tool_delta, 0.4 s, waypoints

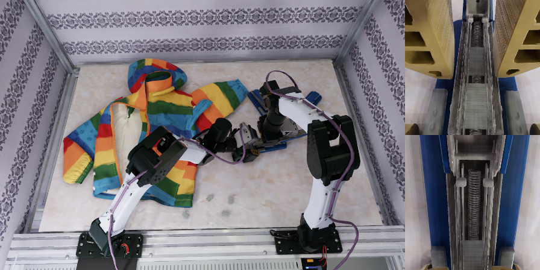R 210 912 496, -8 100 -3, 20 -1 -98, 20. L 178 942 490, 91 38 17, 19 -1 -98, 59. Camera 953, -1 87 49, 100 1 0

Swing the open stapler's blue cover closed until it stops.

R504502439514499500540 L500500500500500500485
